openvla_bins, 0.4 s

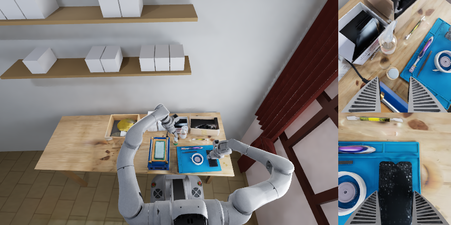R 362 380 1326, -1 46 89, 100 -5 3, 70. L 41 181 1320, 27 53 80, 61 55 -57, 61. Camera 1306, -1 -64 -76

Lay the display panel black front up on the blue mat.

128 133 133 128 128 128 126 131 133 138 132 123 135 132
